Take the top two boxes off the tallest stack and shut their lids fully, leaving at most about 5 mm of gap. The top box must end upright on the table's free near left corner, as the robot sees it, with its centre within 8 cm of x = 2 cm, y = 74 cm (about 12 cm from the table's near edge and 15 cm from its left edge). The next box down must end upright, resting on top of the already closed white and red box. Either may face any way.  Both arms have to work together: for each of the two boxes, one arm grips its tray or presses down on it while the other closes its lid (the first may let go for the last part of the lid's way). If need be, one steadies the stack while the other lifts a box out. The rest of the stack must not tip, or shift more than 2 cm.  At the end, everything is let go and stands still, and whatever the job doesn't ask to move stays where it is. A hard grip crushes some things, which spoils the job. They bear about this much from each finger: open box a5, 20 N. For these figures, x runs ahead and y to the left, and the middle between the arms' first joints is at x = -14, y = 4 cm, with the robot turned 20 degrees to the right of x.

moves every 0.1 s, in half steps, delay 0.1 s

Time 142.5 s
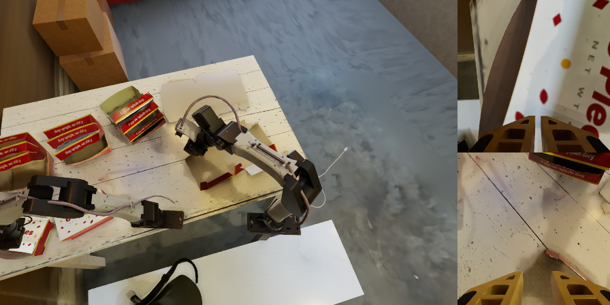C562 R470694359436573523534500594020 L315730279462590478478515597003

hold
hold
hold
hold
L508476501500500500540
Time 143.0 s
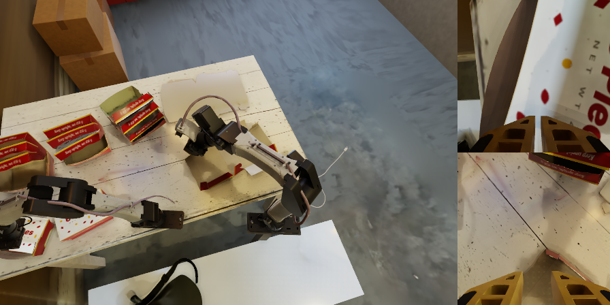C562 R470694359436573523534500594020 L315730279462590478479515597003

L513452505500500500540
L521410518502502501540
L519370530502504505540
L518342549504512518540
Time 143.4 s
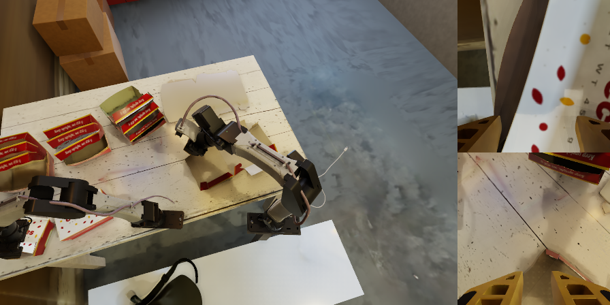C562 R470694359436573523534500594020 L323728278473594478479517596074

L494356545500512528521
L505358562504518529506
L517386570506522524500
L531400579507524522500
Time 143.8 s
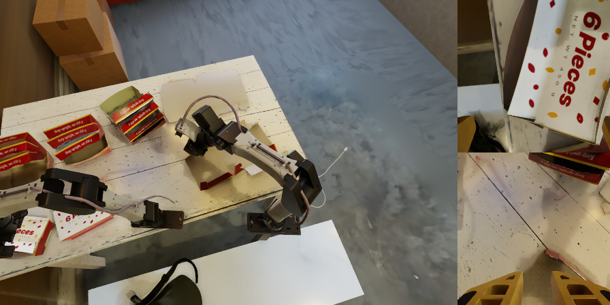C562 R470694359436573523534500594020 L326711284465592481483514598094

L537408584507526522500
L530434564505520515500
L532442563506520513500
L539444568507522511500
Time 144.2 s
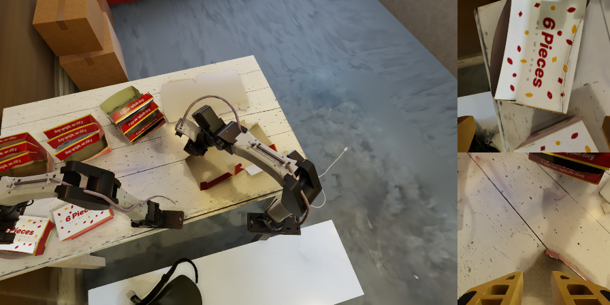C562 R470694359436573523534500594020 L330702292457589487492511599094

L548436579508526514500
L532436563507522515500
L535436562507520515500
L542442566508522514500
